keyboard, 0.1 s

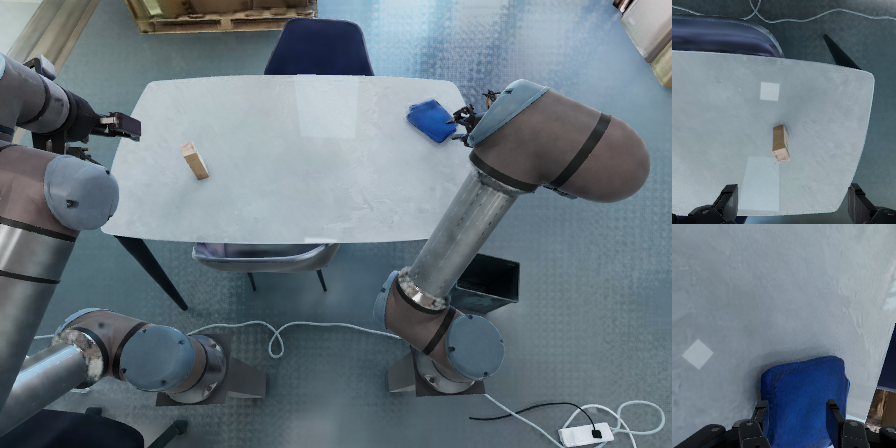R 376 887 793, -46 71 54, -46 -71 54, 49. L -422 535 459, -5 89 46, -100 -3 -5, 88. Camera 958, 0 89 45, 100 0 0

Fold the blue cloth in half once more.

-
